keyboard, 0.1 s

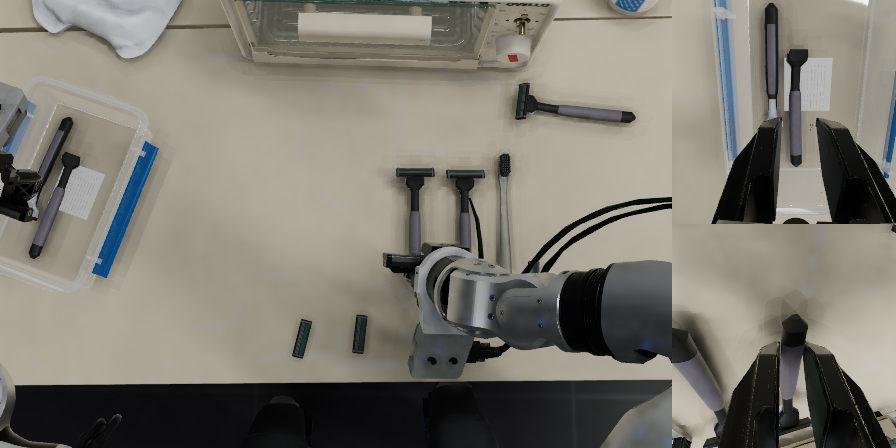R 49 821 96, -24 94 26, -97 -25 2, 12. L -327 749 171, 10 97 24, 94 -1 -35, 20. Camera 842, -4 99 17, 100 4 0

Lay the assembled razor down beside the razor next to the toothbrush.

R> x12 L> x1
